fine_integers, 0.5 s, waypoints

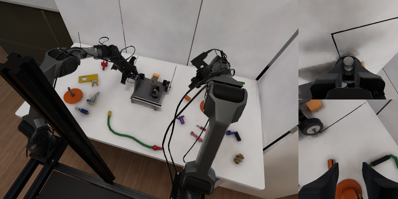R 482 -254 104, 35 25 -90, 79 -60 14, 48. L 478 72 38, 21 -48 -85, 96 -7 28, 20. Camera -159 -195 799, 55 16 -82, 29 -96 0
48237,-25372,10384,-26717,-13813,-6696,4779,47806,7226,3836,19714,17116,-2148,1971

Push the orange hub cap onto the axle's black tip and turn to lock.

44579,-22606,8999,-24341,-13822,-6417,4110,47811,7232,3834,19721,17117,-2141,0
